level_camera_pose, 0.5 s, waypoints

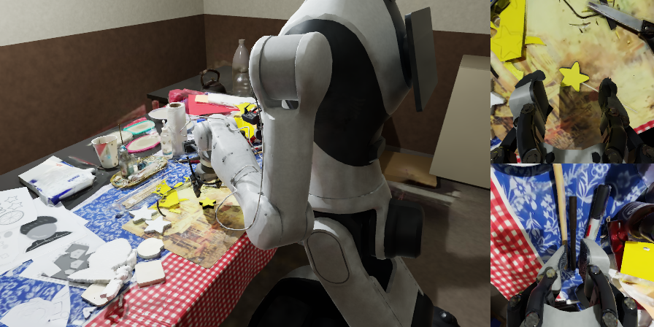R 68 601 1295, -20 97 -17, -65 0 76, 16. L -120 594 924, -19 90 39, 90 0 44, 62. Camera 659, 0 48 88, 100 0 0
R517650574480597483435500576016 L470648481481590539590500544062

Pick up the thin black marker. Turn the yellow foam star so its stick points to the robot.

R519661576480597483436500576015 L470660481481590539590500544062
